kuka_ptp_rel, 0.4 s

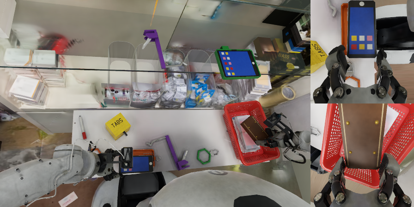R joints -26 16 -4 -105 -19 -25 29, 257 -487 108, 27 23 -93, 52 -85 -6, 81. L joints 46 -17 3 -118 67 -22 -6, 178 155 64, -1 -66 -75, -100 0 0, 67. Camera 139 197 855, 34 -23 -91, -7 -97 22

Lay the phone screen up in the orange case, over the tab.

R: PTP_REL {A1 -0.87, A2 -2.82, A3 -2.15, A4 3.55, A5 -0.89, A6 0.93, A7 -3.32}
R: GRIP(69.8)
L: GRIP(50.4)
